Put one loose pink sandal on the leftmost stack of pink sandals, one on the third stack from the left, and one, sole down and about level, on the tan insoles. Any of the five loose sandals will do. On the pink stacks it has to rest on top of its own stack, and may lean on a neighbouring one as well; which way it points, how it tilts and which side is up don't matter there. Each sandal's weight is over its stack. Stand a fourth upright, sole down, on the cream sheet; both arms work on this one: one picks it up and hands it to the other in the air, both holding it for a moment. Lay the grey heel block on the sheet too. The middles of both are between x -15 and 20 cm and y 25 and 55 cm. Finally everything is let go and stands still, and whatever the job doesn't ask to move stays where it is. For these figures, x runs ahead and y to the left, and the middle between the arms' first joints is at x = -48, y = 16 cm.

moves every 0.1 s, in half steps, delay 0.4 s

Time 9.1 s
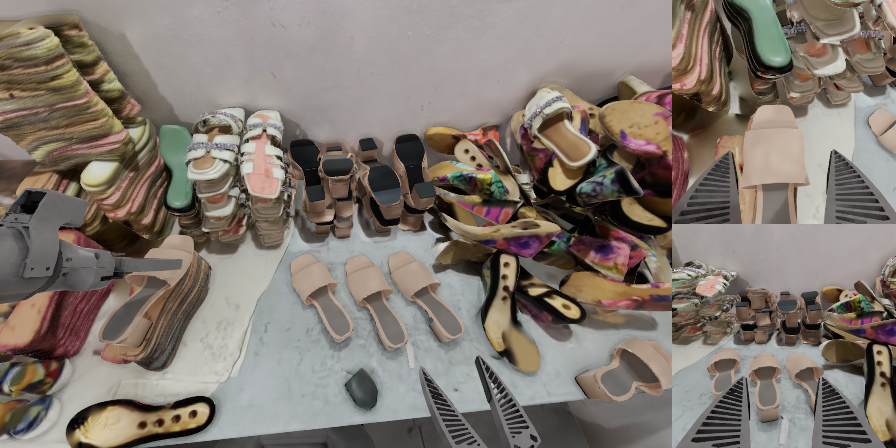C556 R553611264483546587598500519084e543566108 L414612306509589545599496487110e358525205

R544534548495486495500 L499490494
R529516531499492496500 L496498497e498482498
R512506514 L496500499e500484500
R505500507 L494488509
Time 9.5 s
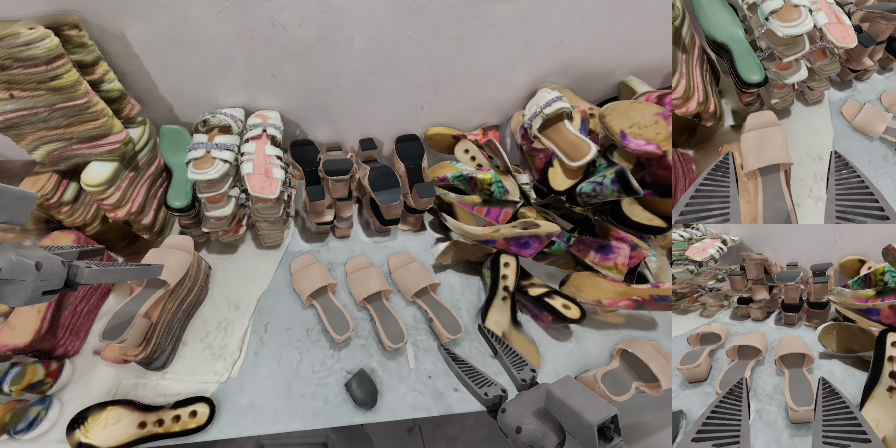C556 R567628277469556577593501536084e565577131 L417598300516587547596499471110e354517198

L495494507
L495498503
hold
hold
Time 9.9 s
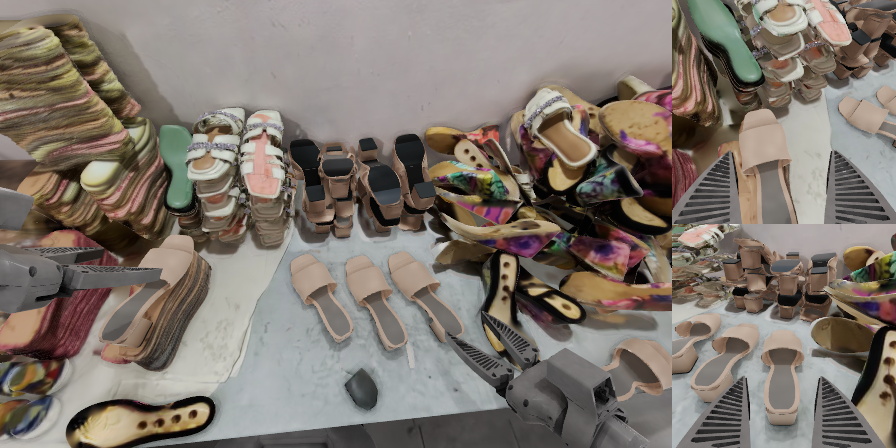C556 R573632282467558575591500541084e571577140 L417598299516587547595499469110e353514197

hold
hold
hold
hold
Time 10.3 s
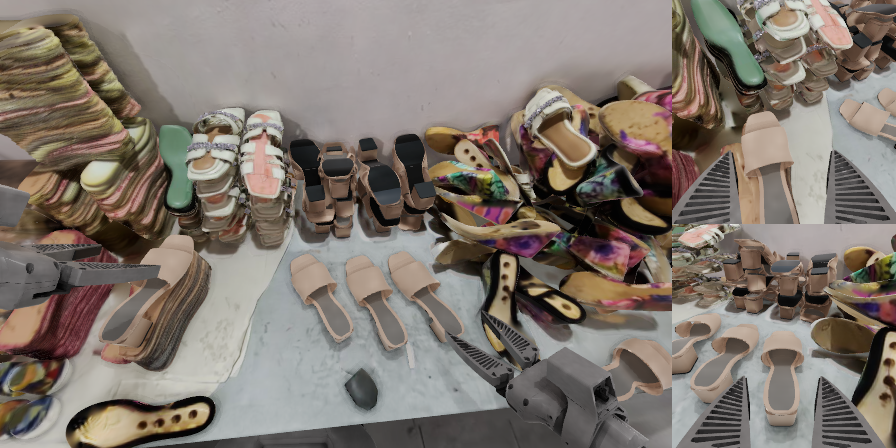C556 R573632282467557575591500541084e571578140 L417597299516587548595500470110e353514197

R497512506
R494524509
R495542517
R492558523
R494554525
R496546524
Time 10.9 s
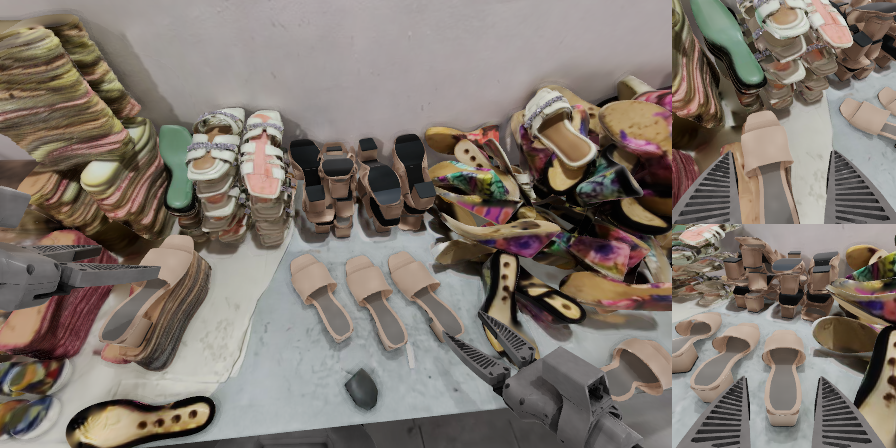C556 R572634283466558574591500542084e571578141 L417598299515587547595500470110e353514197

R499528516
R503514509
R501504504500502500460
R502502502500502500460
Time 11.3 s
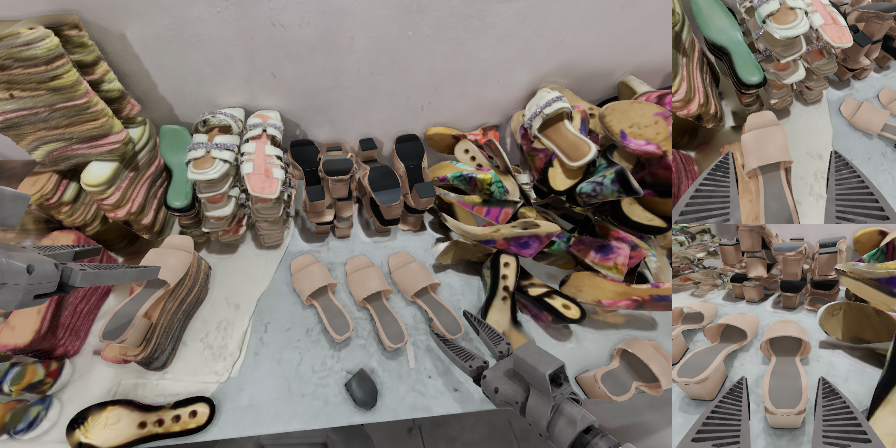C556 R569645286466558574591500542084e569581145 L417598299515587547595500470110e353514197

R500500502500500500460
R500500502500500500460
R500500500500500500460
R500500500500500500460
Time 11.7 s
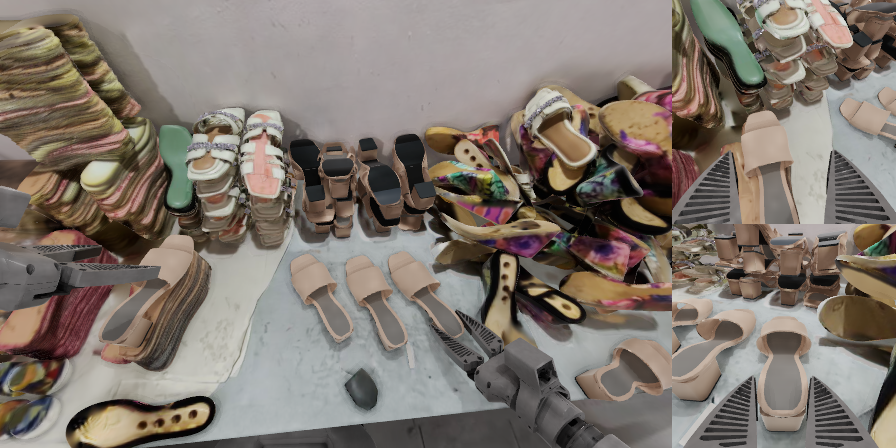C556 R569648288466558574591500541063e568582147 L417598299515587548595500470110e353514197

hold
R500486500502500502490
R500474500
R500440498506502503490
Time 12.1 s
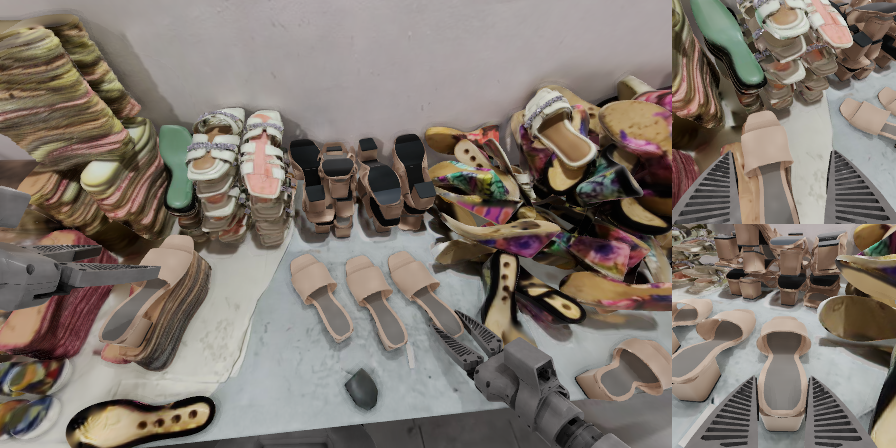C556 R569648288466558574591500541061e568582147 L417598299515587548595500470110e353514197

R499414496508500503490
R497392495507500505490
R495378493509500506490
R493378493510498504490
R493386493507498505490
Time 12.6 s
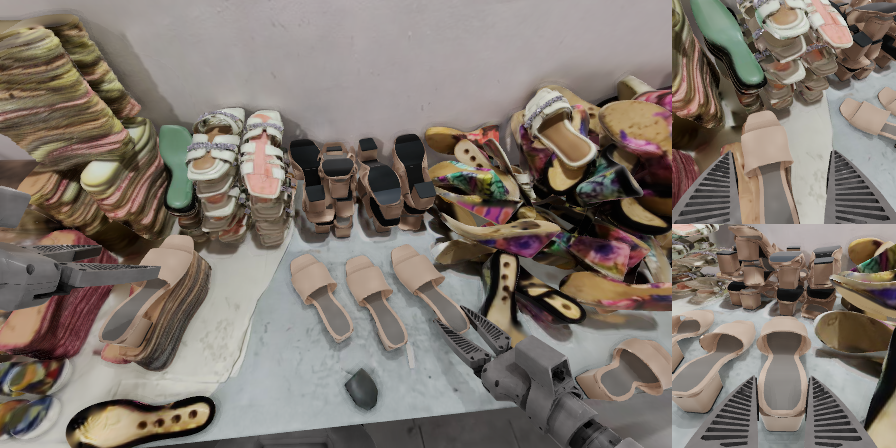C556 R570639289466555577591499541061e568581145 L417598299515587548595500470110e353514197

R495420495505500505490
R495450495
R497478495
R498494498
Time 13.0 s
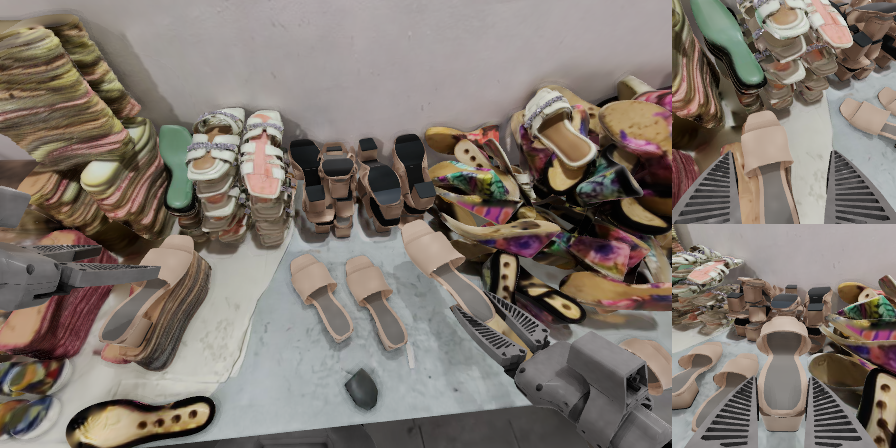C556 R570613289465548580591499541061e571578142 L417598299515587548595500470110e353514197

hold
hold
hold
R492496511504500501490
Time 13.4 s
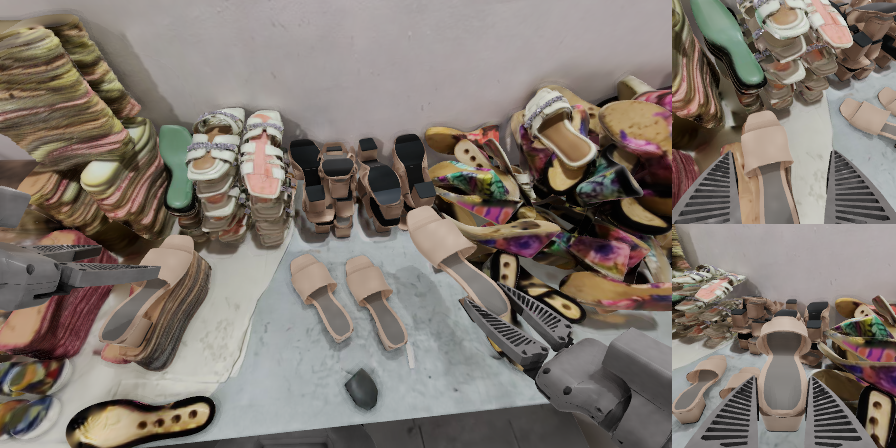C556 R570604289464546581591500541061e572577142 L417598299515587548595500470110e353514197

R484492524
R467480559508504501490
R454470590512506500490
R444462612513506498490
R446460625511508498490
R453464634507508497490
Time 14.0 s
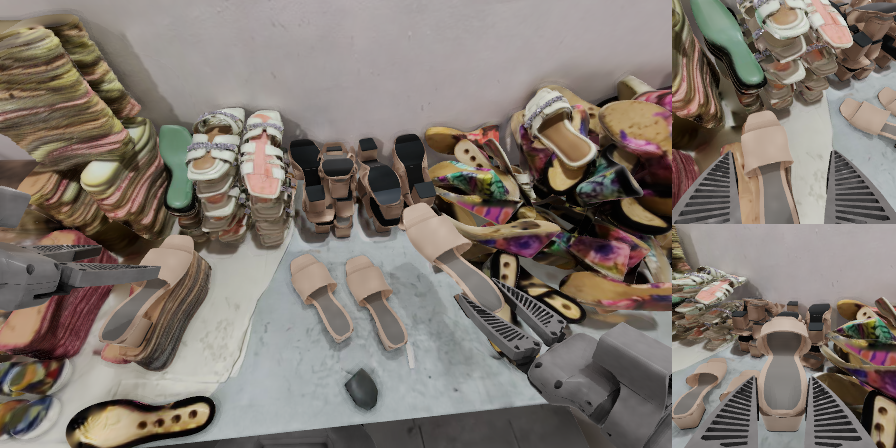C556 R567604292464545582592500540061e572579144 L417598299515587548595500470110e353514197

R456468639505508497490
R461470642501506494490
R463474642497506493490
R471474645495508493490
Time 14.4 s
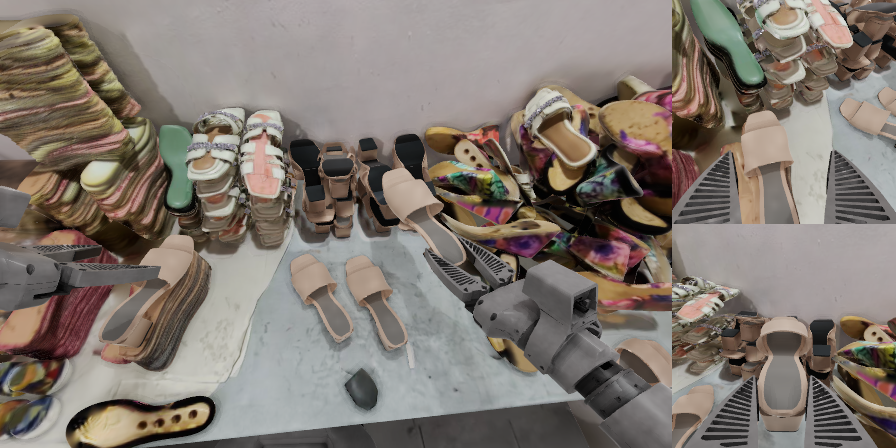C556 R554601314468541586593498536061e568583161 L417598299515587548595500470110e353514197

R469474645495506493490
R472482625495506495490
R479488608495506495490
R486514573490502496490
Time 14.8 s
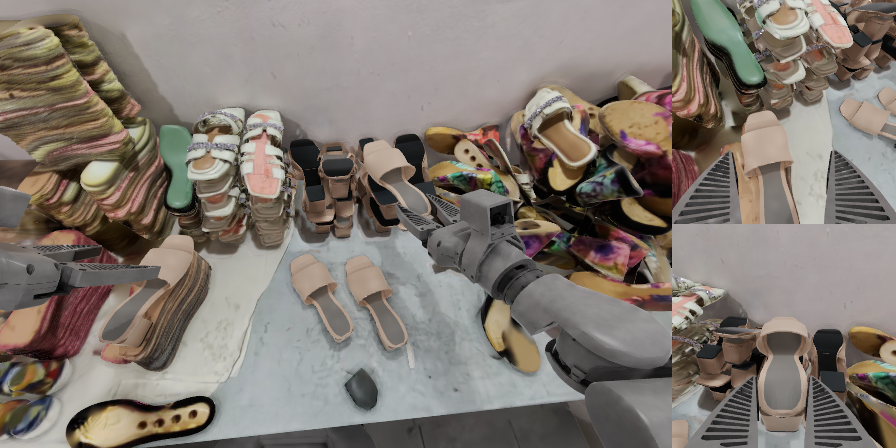C556 R544601340473545585594495533061e563583187 L417598299515587548595500470110e353514197

R492530545487500496490
R498526524492500497490
R498510512
R497504506500500500515
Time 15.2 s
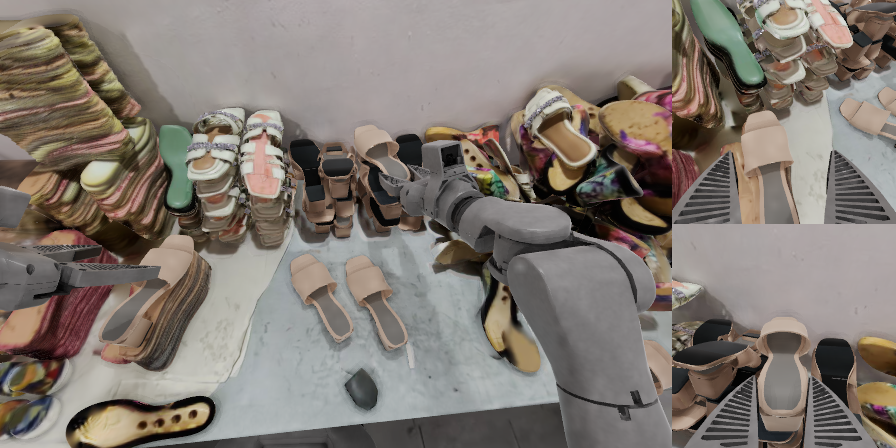C556 R539603362478552583595493530061e555576210 L417598299515587548595500470110e353514197

R495502503500500500515
R498498502500500500514
hold
hold
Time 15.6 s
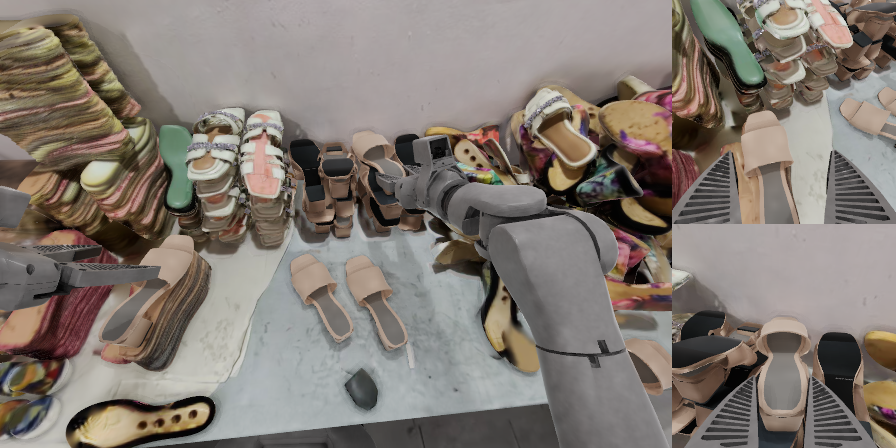C556 R538608366479556580595493530061e553572217 L417598299515587548595500470110e353514197

hold
R502488490
R506478479
R515468448
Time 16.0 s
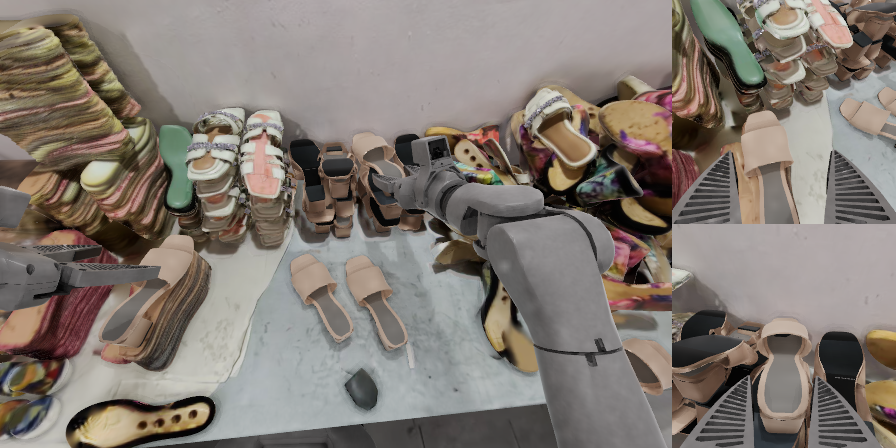C556 R538608366479556580595493530073e553572216 L417598299515587548595500470110e353514197

R520460420
R512494393498500500512
R505532375496498501512
R497566364493496503506
R495576361496496501500
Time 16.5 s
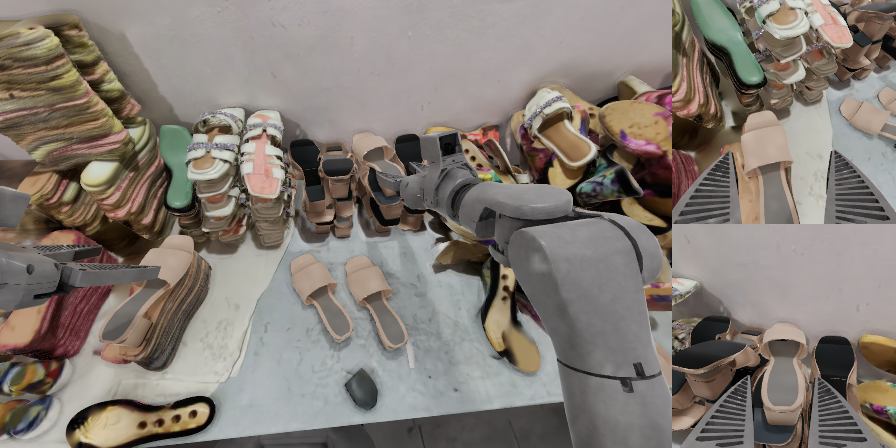C556 R540601360479555581595493530074e556574212 L417598299515587548595500470110e353514197

R490580358495496503500
R488578358493498503500
R488576360493498503500
R490574360495496503500e511496344
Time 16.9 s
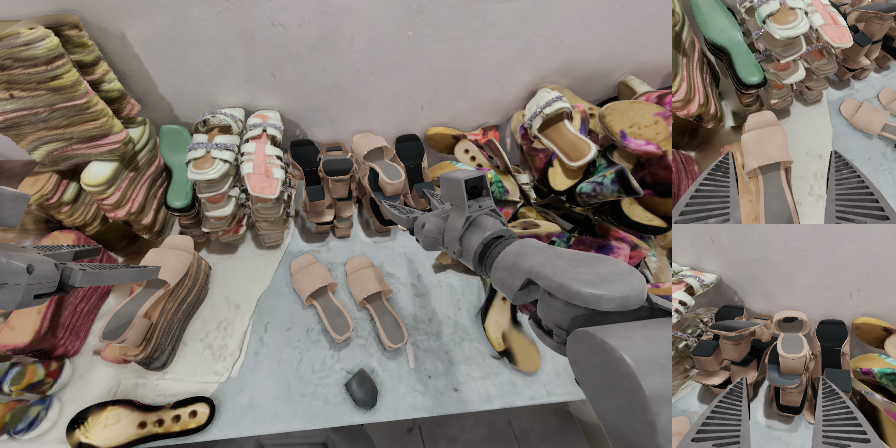C556 R542603337477555580595494531084e560582193 L417598299515587548595500470110e353514197

R491574361495496505500e509482339
R494574359495498503500
R491566373495498503500
R495558388495498503500
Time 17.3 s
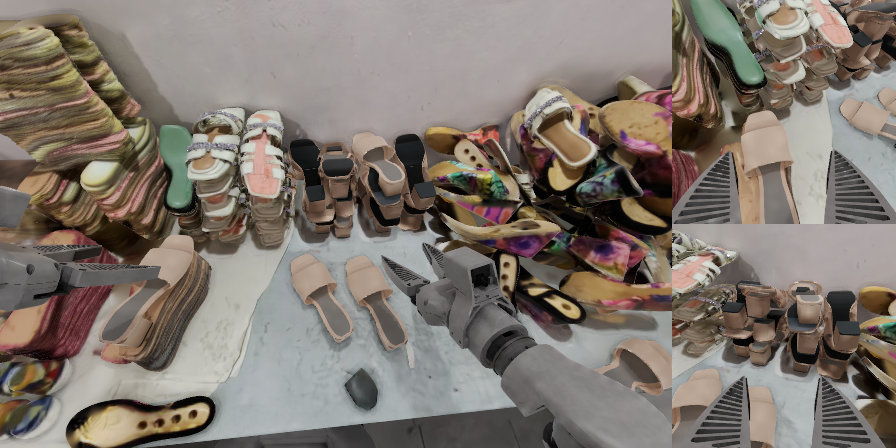C556 R541614314476556579595496532084e561587169 L417598299515587548595500470110e353514197

R497540422
R498526451
R500510478
R500504490
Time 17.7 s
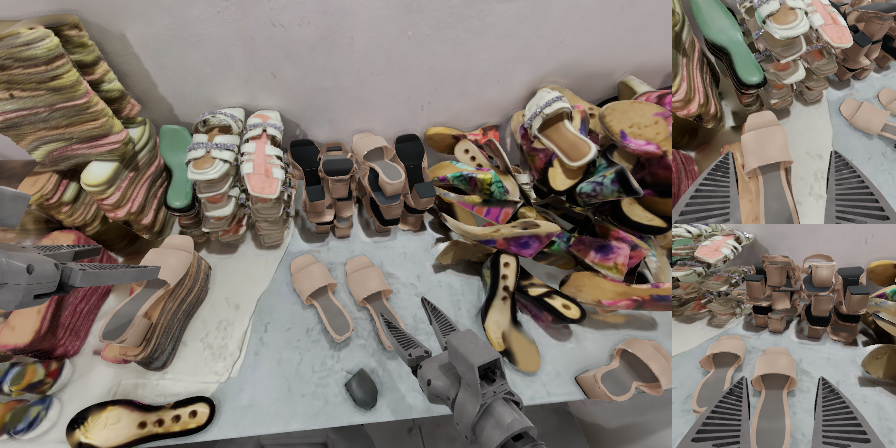C556 R540627286473556578594499534084e561582138 L417598299515587548595500470110e353514197

hold
hold
hold
R500510502
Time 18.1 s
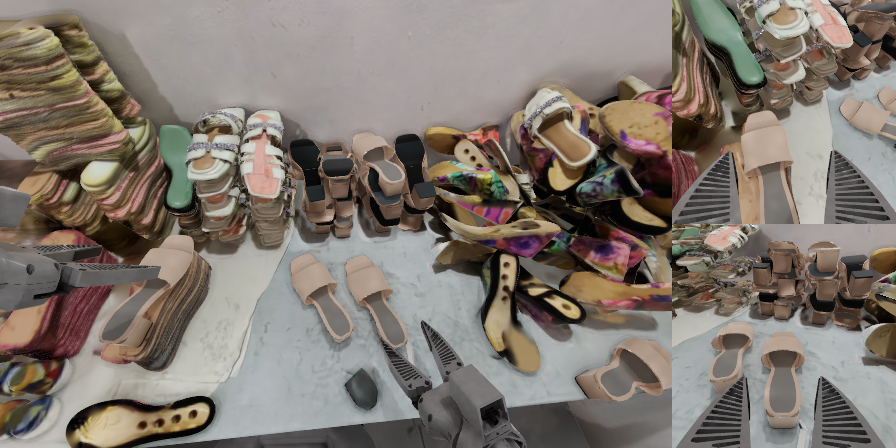C556 R539632278472557577594500534084e560578128 L417598299515587548595500470110e353514197

R497522508
R493546517
R494560525
R495558528
R498548526
R499528518
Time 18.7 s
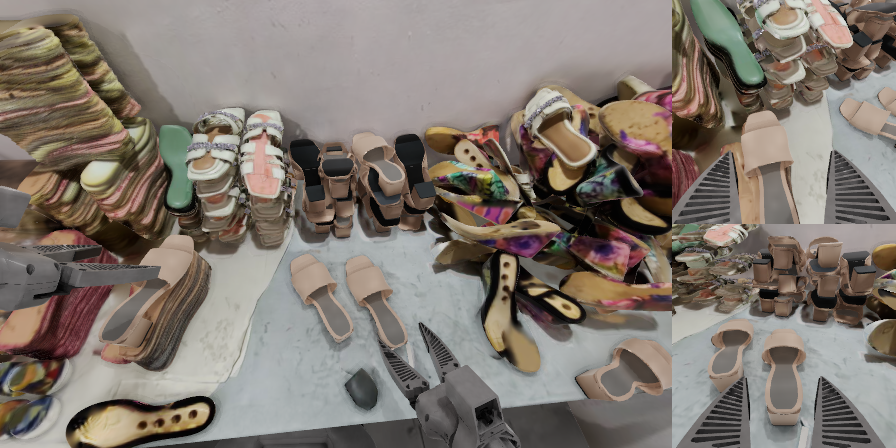C556 R539636278472557577594500534084e559579129 L417598299515587548595500470110e353514197

R500512512
R499504508500500500460
R501502504500500500460
R500500502500500500460
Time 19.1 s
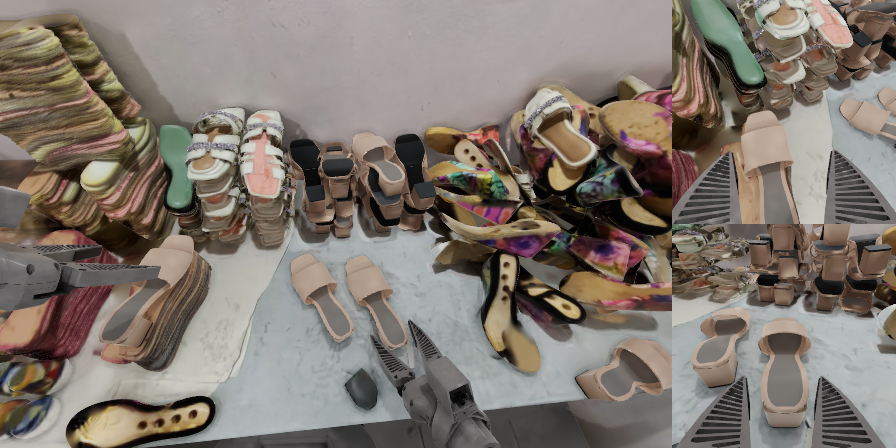C556 R537647282472557577594500534084e558581133 L417598299515587548595500470110e353514197

R500502502500500500460
R500502502500500500460
R500502502500500500460
hold
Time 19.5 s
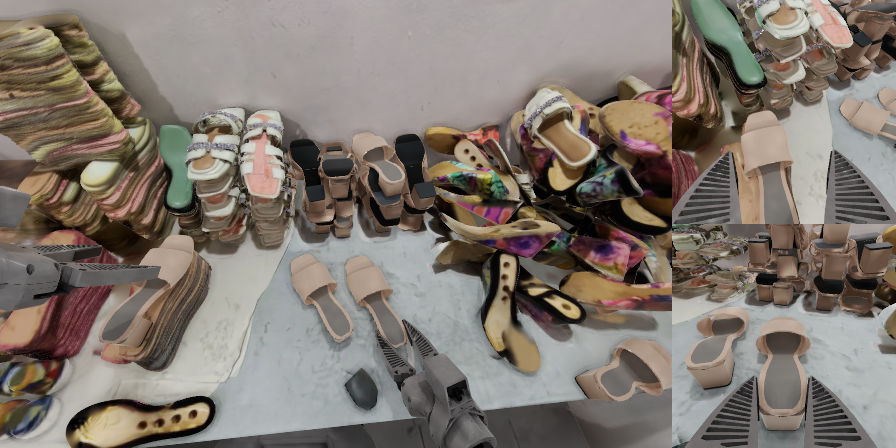C556 R537648283472557577594500534060e557582134 L417598299515587548595500470110e353514197

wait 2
R500492500
R500482500502500500490
R497454504510500504490
R495432505515500507490
R485412516521502510490
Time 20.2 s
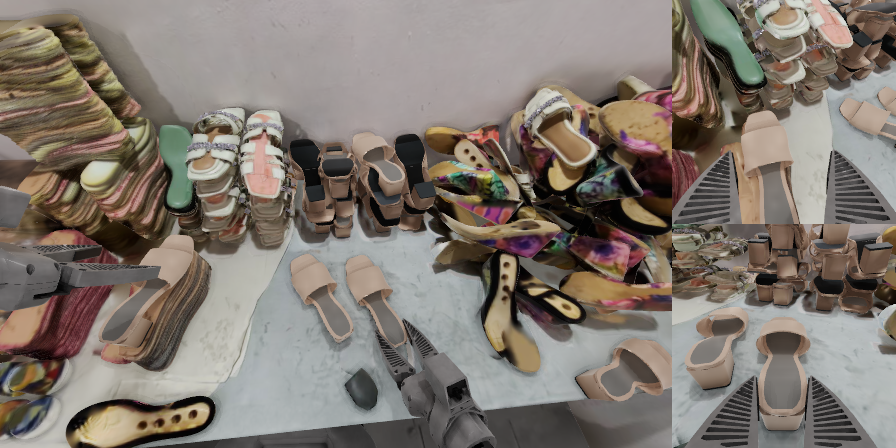C556 R537648283472557577594500534060e557582134 L417598299515587548595500470110e353514197

R479402525524504512490
R478404533526506513490
R479410537527506511490
R481436527521504510490
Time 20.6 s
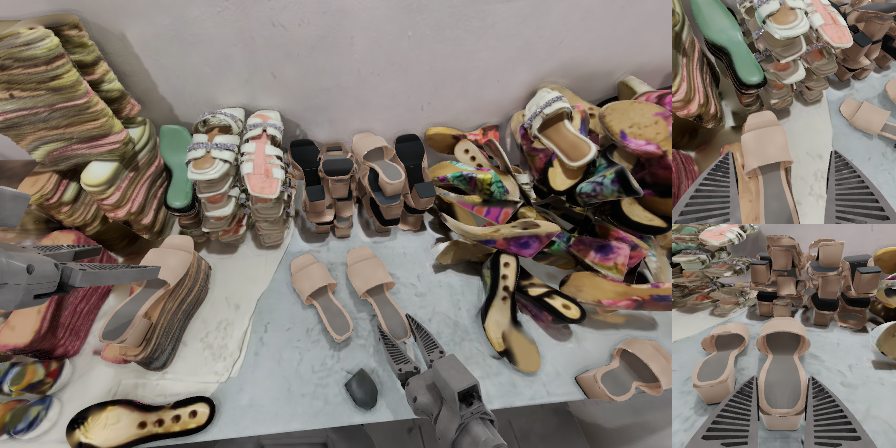C556 R537640284471552580594499534060e557581132 L417598299515587548595500470110e353514197

R488456520513502506490
R496480511506502503490
R499488506
R500492502
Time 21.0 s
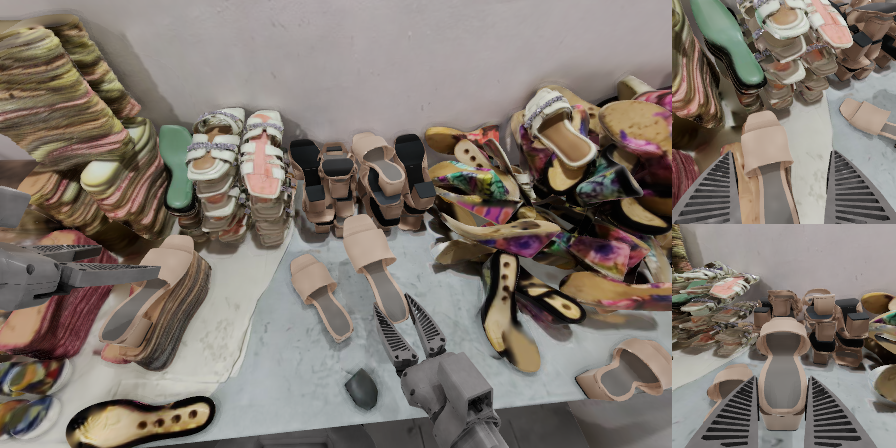C556 R533620291470534589595501531060e552581129 L417598299515587548595500470110e353514197

R500492502
R500494502
R500494502
R500496502
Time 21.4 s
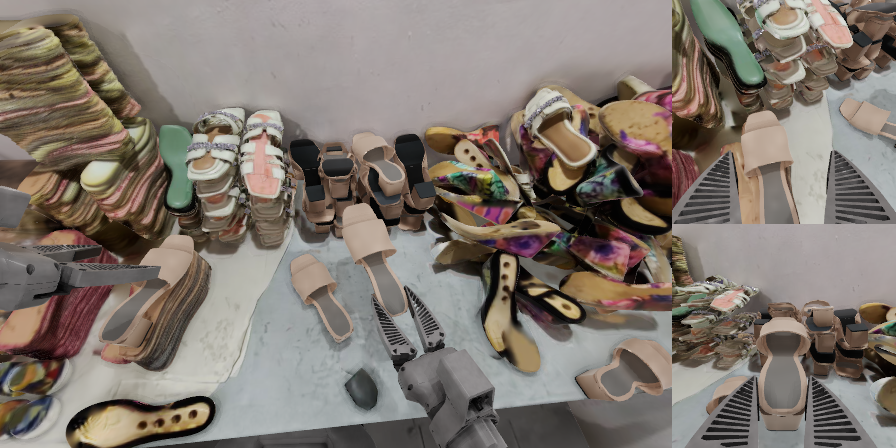C556 R532617292471530591595502530060e550582130 L417598299515587548595500470111e353514197

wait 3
R492490511
R486482522502502500490
R471460548504504501490
R460444568504504503490
R451426587504504503490
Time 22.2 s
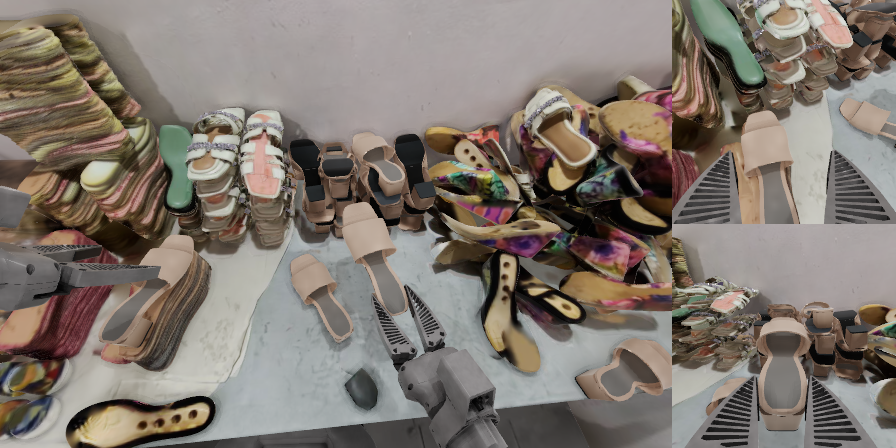C556 R532616293471529591595502530060e550582130 L417598299515587548595500470111e353514197

R445418596506506503490
R439420605503506505490
R439430609500506502490
R437454617494508501490
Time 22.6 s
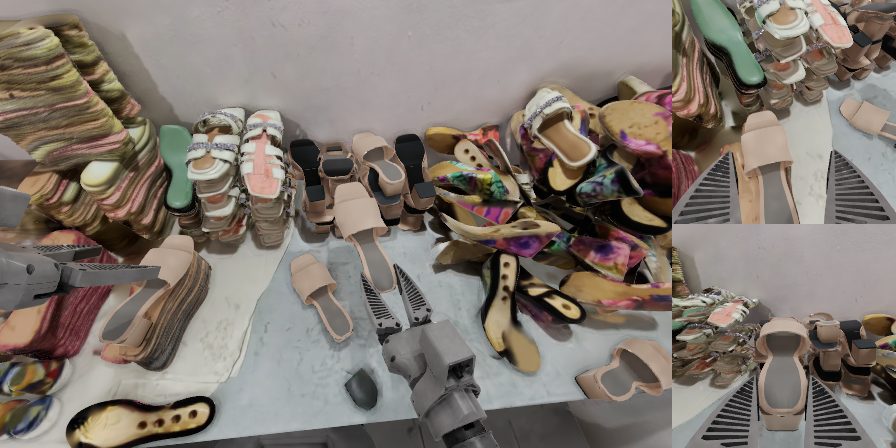C556 R525608303473528592596503528060e547586140 L417598299515587548595500470111e353514197

R435474621488508500490
R433498620482508499490
R433512620478506496490
R434522612478506498490
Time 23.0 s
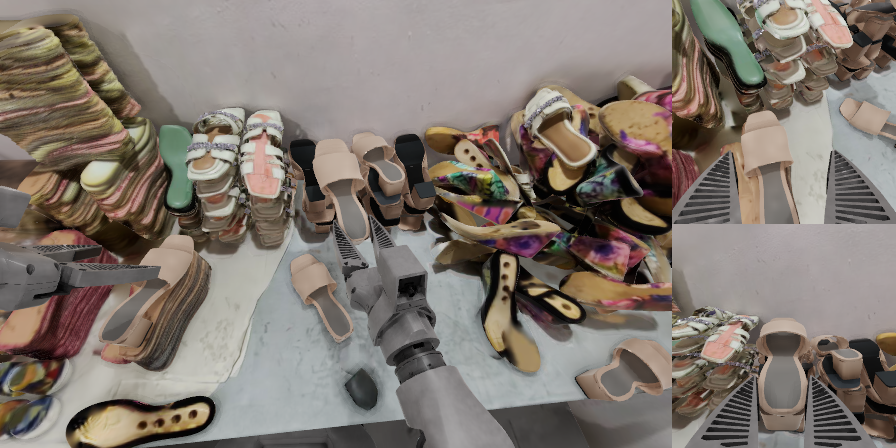C556 R511596323476528593597505523060e539591163 L417598299515587548595500470111e353514197

R437522607478506498490
R452530577484504497490
R471532552494502499490
R489532527
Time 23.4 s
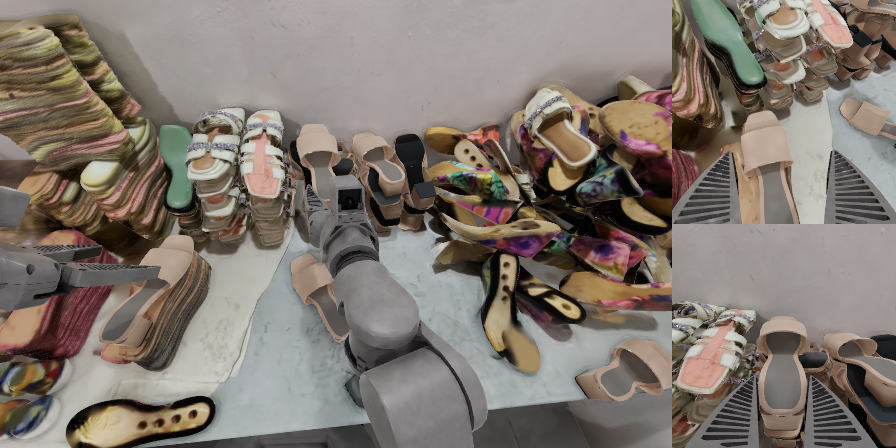C556 R498599346482541589598506517060e525587192 L417598299515587548595500470111e353514197

R496524510
R498512502498498500515
R500506500498498500515
R502504500500500500514
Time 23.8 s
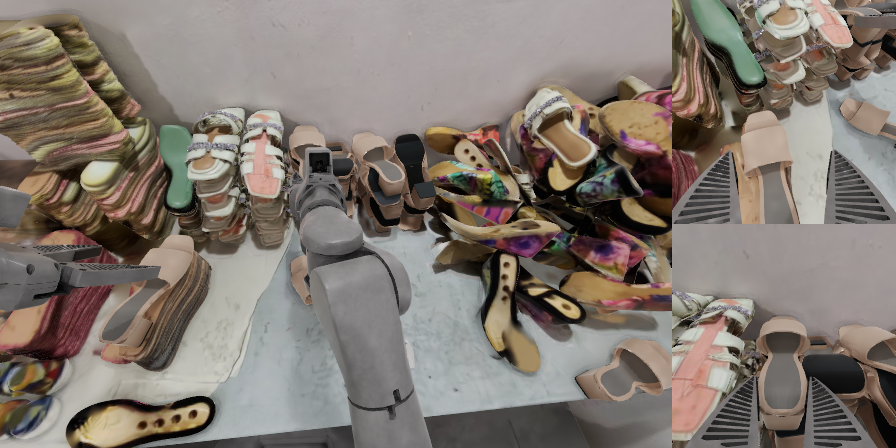C556 R490606360485549586599506514060e516578207 L417598299515587548595500470111e353514197

R502508498
R503510496
R503512494
R503510496
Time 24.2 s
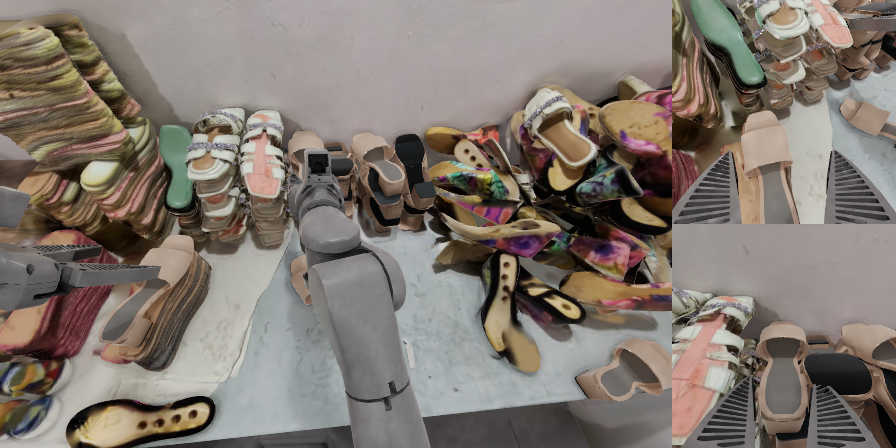C556 R490607361485549586599506514071e516578208 L417598299515587548595500470111e353514197

R502508498
R502504498
hold
hold
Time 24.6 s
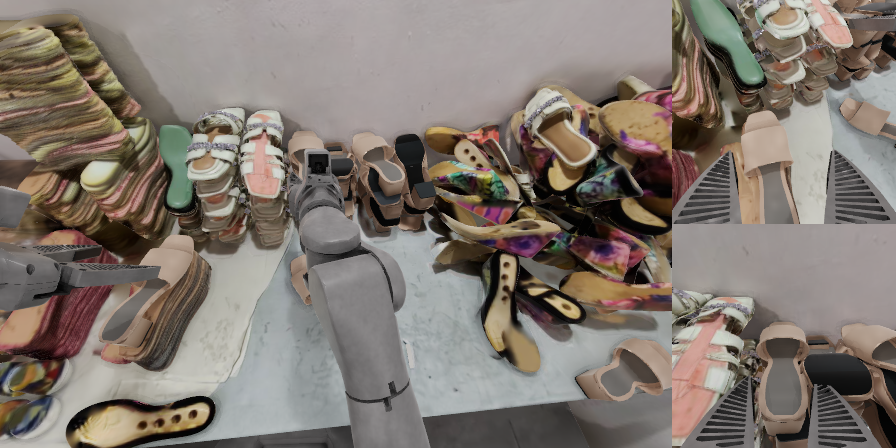C556 R490607361485549586599507514072e516578208 L417598299515587548595500470111e353514197

hold
R502492488
R504484478
R510470453
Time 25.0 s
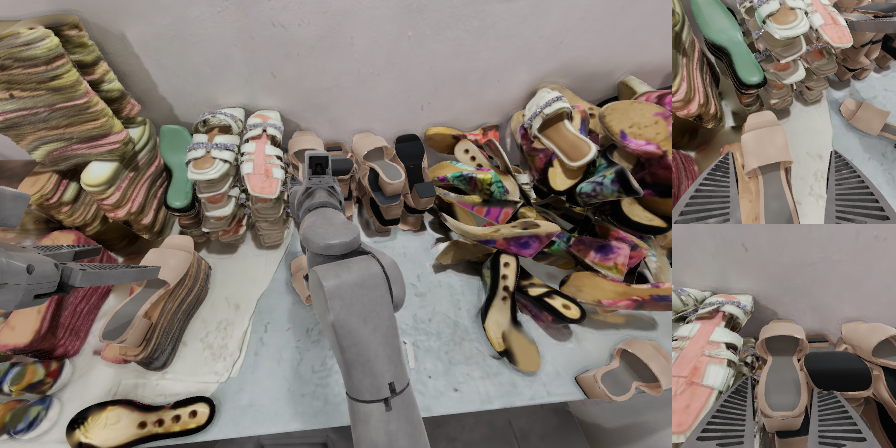C556 R490608361485550585599506514072e516578208 L417598299515587548595500470111e353514197

R514460429498498500500
R520486406498492500513
R526514393498488498513
R532546384495484495507
R532560382495482495500
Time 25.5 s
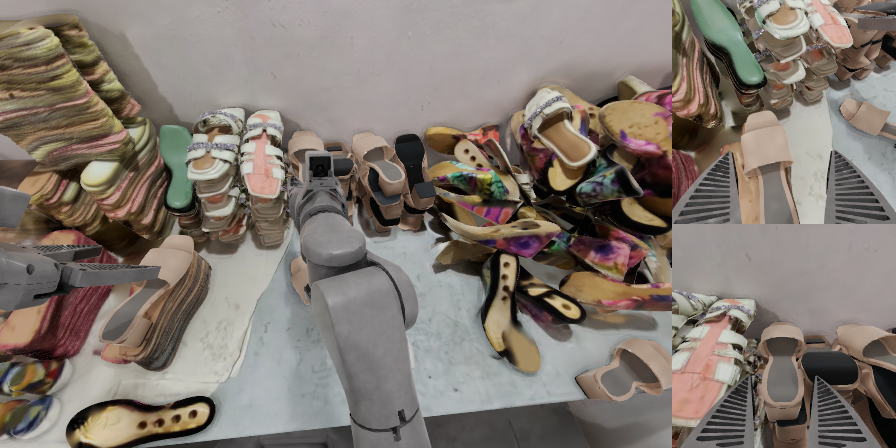C556 R491603354485549586599506514072e517581203 L417598299515587548595500470111e353514197

R537566380495482493500
R535568380495480493500
R533566380497480495500
R533566380497480495500
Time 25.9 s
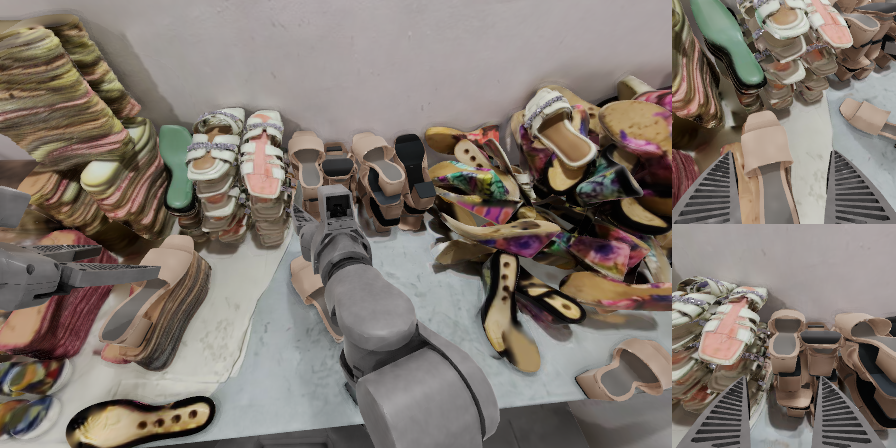C556 R496605333477551583597505524084e527588189 L417598299515587548595500470111e353514197

R531566378495480495500
R529564379495480493500
R523558392495482495500
R520552406497486495500
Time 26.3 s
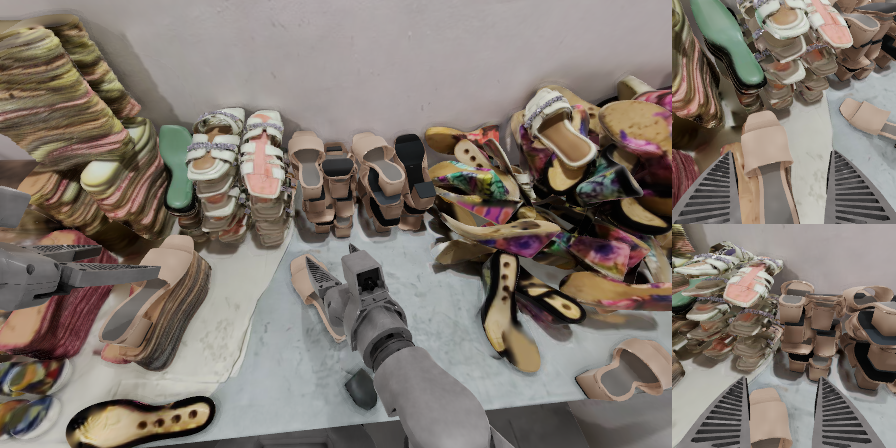C556 R503617310468553578593502537084e545591167 L417598299515587548595500470111e353514197

R515534438498490498500
R507520461498494500500e525480470
R505508485
R503504496
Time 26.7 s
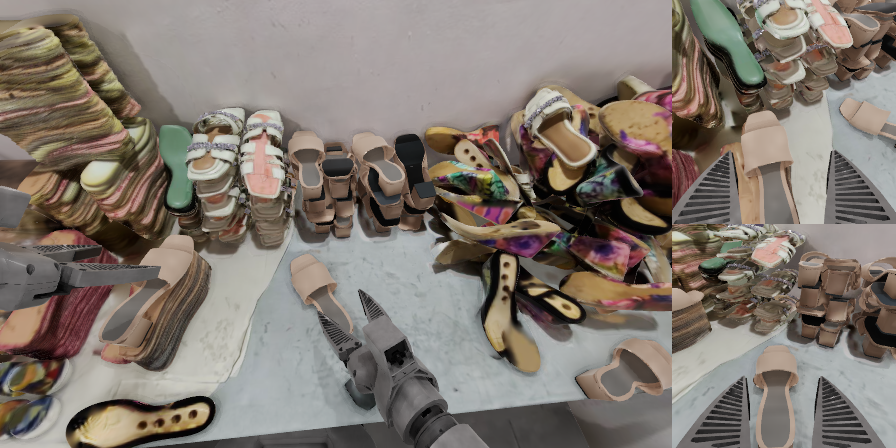C556 R509628288460556572588500548084e559586147 L417598299515587548595500470111e353514197

hold
hold
hold
hold
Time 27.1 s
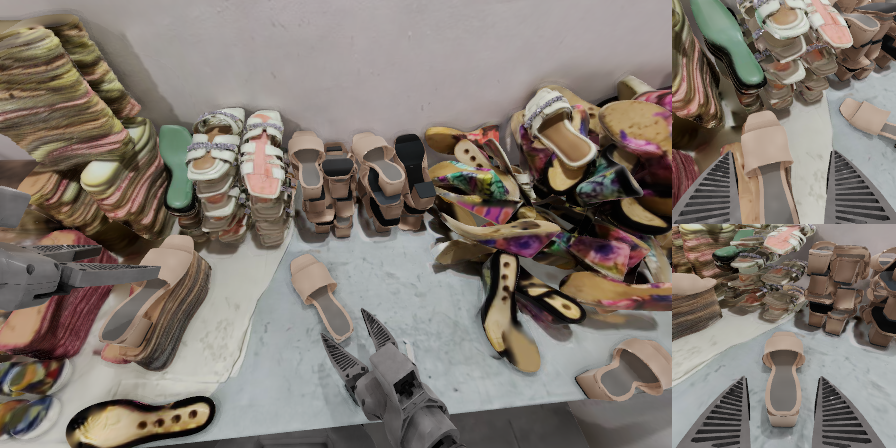C556 R510632281458557570586500552084e563582140 L417598299515587548595500470111e353514197

R497510506
R494522509
R491544517
R490558525
R490556525
R492546525
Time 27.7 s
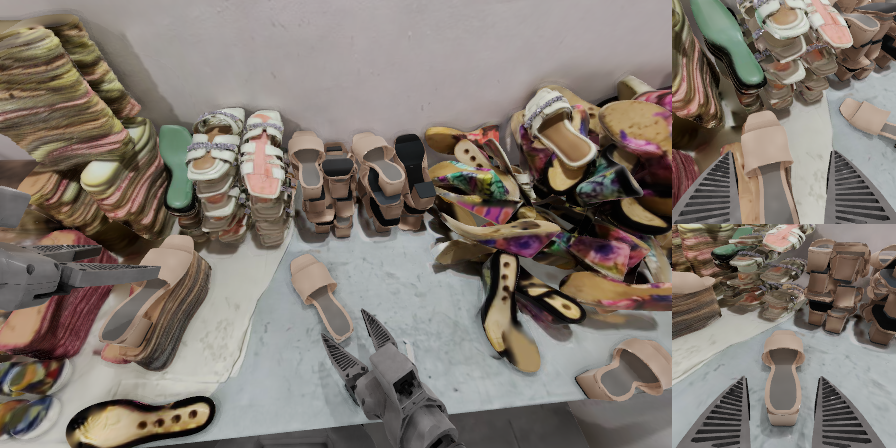C556 R510634282458557570586500552084e563582140 L417598299515587548595500470111e353514197

R495526519
R496510513
R495502507500500500460
R497500504500500500460
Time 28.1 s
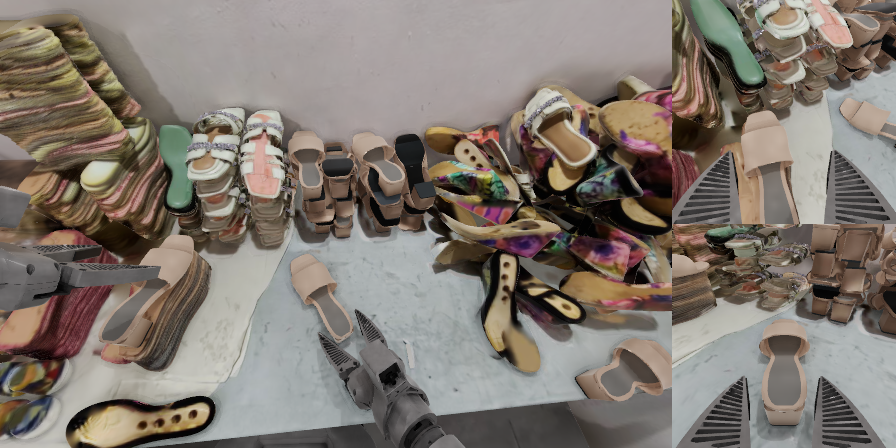C556 R508645285458558570586500552084e561584143 L417598299515587548595500470111e353514197

R497498504500500500460
R497498504500500500460
R498498502500500500460
R496498501502500500460
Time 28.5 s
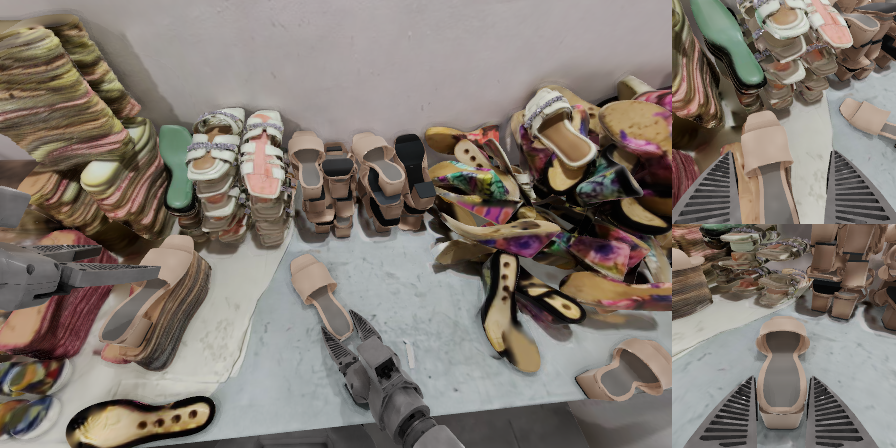C556 R507648286458558570586500551062e560585145 L417598299515587548595500470111e353514197

hold
hold
hold
hold
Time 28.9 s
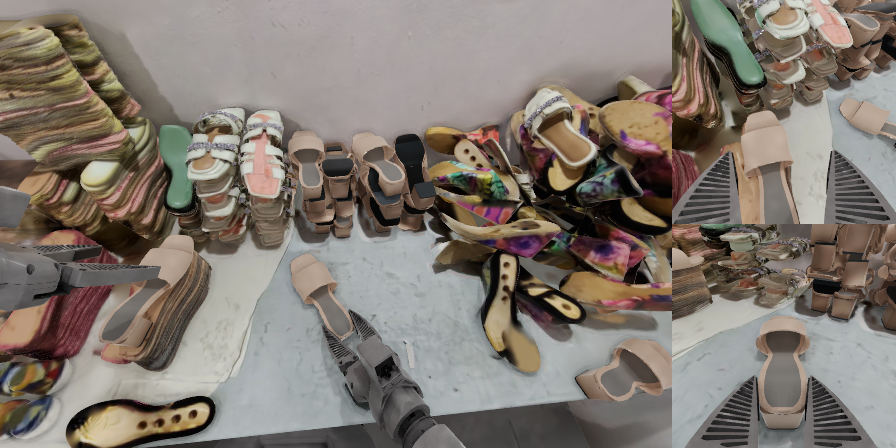C556 R507648287458558570586500551060e560585145 L417598299515587548595500470111e353514197

R500492500 L504502499500506500509
R500484500 L509502495500510498509
R500468498502498500490 L516508489503516496505
R499458496502496502490 L519514485503522494500
R495454491502490502490 L524520476501528494500
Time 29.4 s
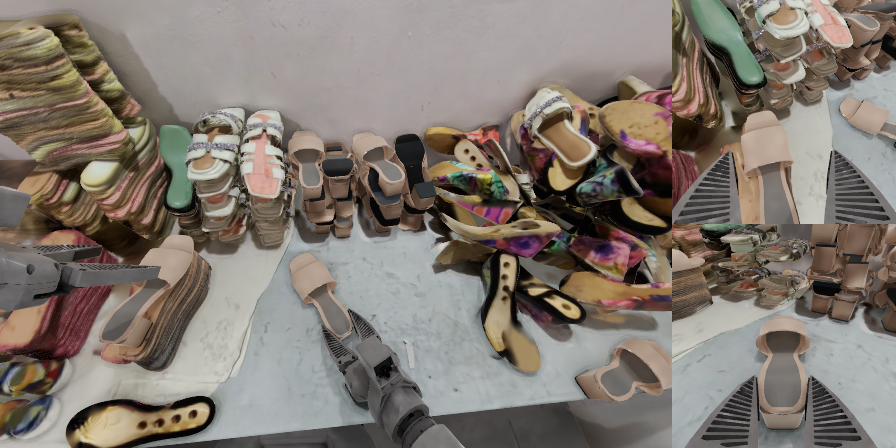C556 R507648287458557570586500551060e560585145 L417598299516587548595500469113e353514197

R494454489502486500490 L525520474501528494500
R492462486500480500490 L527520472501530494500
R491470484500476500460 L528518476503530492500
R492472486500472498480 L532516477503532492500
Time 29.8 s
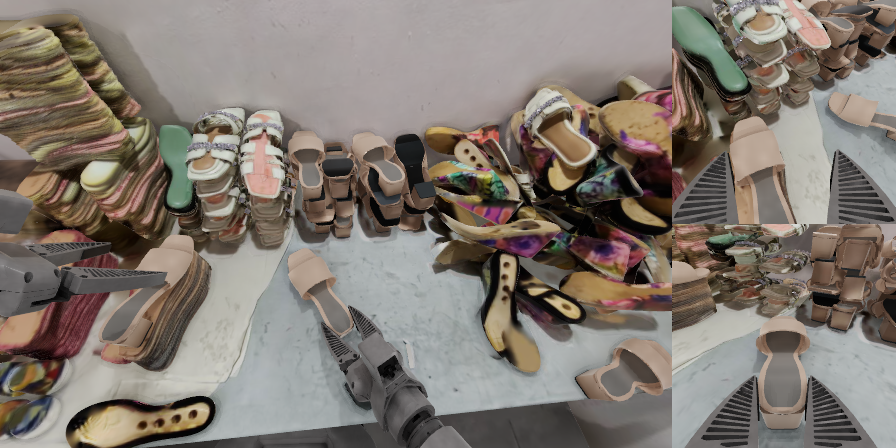C556 R507641287456556570585500553060e562584145 L421598298525584548590498456119e352514194

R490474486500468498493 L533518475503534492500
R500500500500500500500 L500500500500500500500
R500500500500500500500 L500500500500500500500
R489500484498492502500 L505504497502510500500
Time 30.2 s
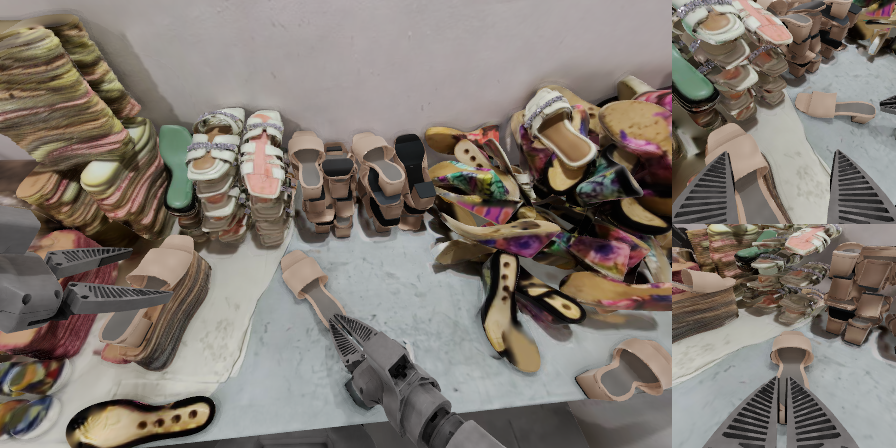C556 R504633284445555563576500565004e568582147 L427601294539582542578495437119e351514190

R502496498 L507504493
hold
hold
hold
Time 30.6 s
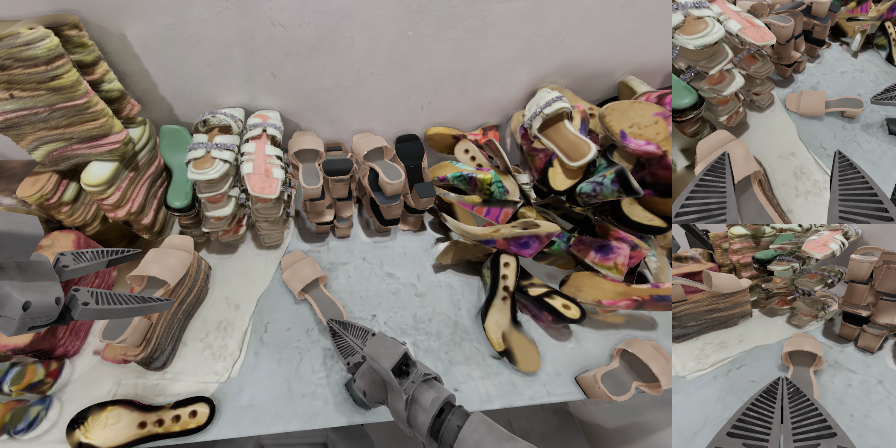C556 R503632282441555559571501570000e572580150 L428602293543581541573496432119e351514190

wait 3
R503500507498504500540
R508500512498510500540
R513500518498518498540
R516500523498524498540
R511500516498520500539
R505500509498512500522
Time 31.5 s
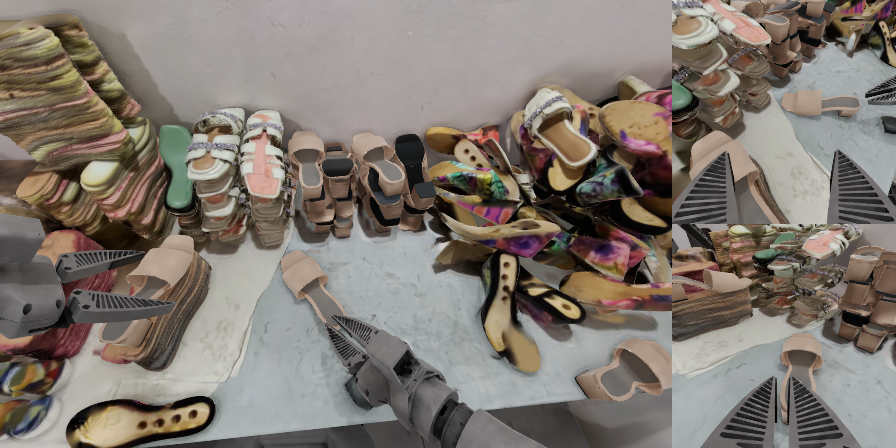C556 R504632283442556559571500570025e572580150 L429602293545580539571495430119e351514189

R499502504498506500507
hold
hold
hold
